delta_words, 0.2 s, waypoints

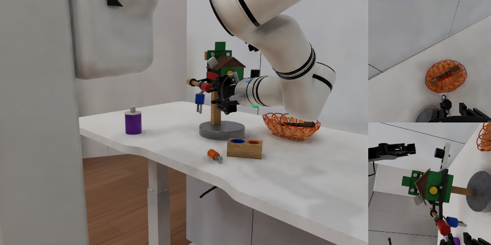R 77 133 823, -39 18 90, 26 96 -8, 23. L 199 14 984, 34 94 9, 21 2 -98, 31. Camera 282, 0 24 97, 100 0 0

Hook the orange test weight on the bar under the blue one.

R right 2 down 9 near 8 ccw 3 tipright 6 close 4 L right 1 up 16 tipaway 0 close 1
